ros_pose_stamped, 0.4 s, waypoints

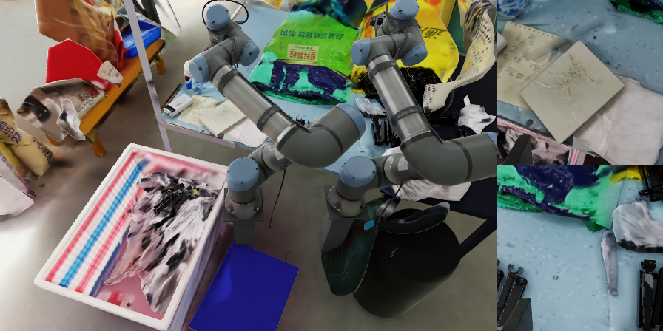R 368 -293 1166, 41 -1 -91, -2 -100 1, 88. L 373 267 1160, 45 -3 -89, -2 -100 2, 87. Camera -750 211 1968, 62 -2 -79, -3 -100 0
right_pose: {position: {x: 0.3679, y: -0.2927, z: 1.1659}, orientation: {x: 0.978, y: -0.008, z: 0.209, w: 0.005}}
right_gripper: {position: 0.0876}
left_pose: {position: {x: 0.3735, y: 0.2666, z: 1.1603}, orientation: {x: 0.972, y: -0.008, z: 0.233, w: 0.012}}
left_gripper: {position: 0.0870}

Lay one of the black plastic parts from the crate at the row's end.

right_pose: {position: {x: 0.3238, y: -0.4032, z: 1.1700}, orientation: {x: 0.991, y: -0.088, z: 0.032, w: -0.095}}
